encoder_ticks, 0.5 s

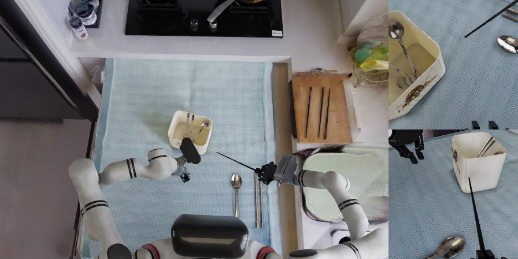R joints 14 75 -116 -78 -72 -53 106, 340 -203 114, 27 63 -73, 91 -42 -3, 6. L joints -59 -83 139 97 111 68 -191, 327 84 129, 14 -20 -97, -88 -47 -3, 17. Camera 37 22 1385, 35 2 -94, 3 -100 -1
2210,2898,724,1157,1228,1451,3257,6,1380,1106,3628,3148,3313,2825,-121,17

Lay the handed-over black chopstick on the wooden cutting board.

2200,2800,693,978,865,1654,3980,0,1578,1201,3589,3320,3495,2845,-514,17
